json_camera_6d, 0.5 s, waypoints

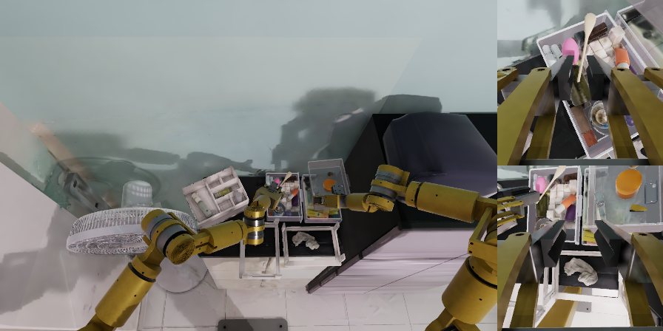R 266 129 1129, -17 9 98, 99 4 16, 34. L 118 96 1283, 27 -12 96, 90 39 -21, 15. Camera 1273, 1 -50 -87
{"right": {"position": [0.266, 0.129, 1.129], "rotation": [0.022, -0.995, 0.097, 0.986, 0.038, 0.165], "gripper": 0.034}, "left": {"position": [0.118, 0.096, 1.283], "rotation": [0.345, -0.915, -0.211, 0.899, 0.386, -0.206], "gripper": 0.015}}

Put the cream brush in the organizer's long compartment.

{"right": {"position": [0.266, 0.129, 1.129], "rotation": [0.022, -0.995, 0.097, 0.986, 0.038, 0.164], "gripper": 0.034}, "left": {"position": [0.121, 0.102, 1.303], "rotation": [0.339, -0.918, -0.208, 0.902, 0.380, -0.203], "gripper": 0.015}}
